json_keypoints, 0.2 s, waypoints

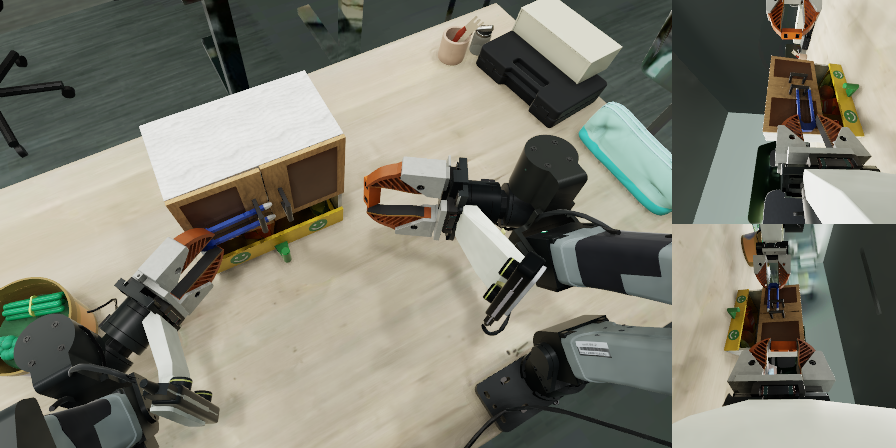R 299 -126 183, 56 82 -5, 10 -1 99, 53. L 356 108 145, 52 -85 -5, -10 0 -100, 36. Camera 66 58 659, 41 -21 -89, -46 -89 0
{"right": {"points": [231.0, -225.3, 189.9, 295.0, -126.3, 146.9, 302.5, -126.7, 219.9]}, "left": {"points": [294.3, 210.6, 151.1, 353.5, 108.0, 117.2, 359.0, 108.0, 172.6]}}

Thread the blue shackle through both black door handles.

{"right": {"points": [231.0, -225.2, 190.2, 295.7, -126.2, 154.6, 301.6, -126.4, 212.8]}, "left": {"points": [292.4, 207.7, 149.3, 348.8, 103.2, 122.5, 352.6, 102.8, 163.3]}}
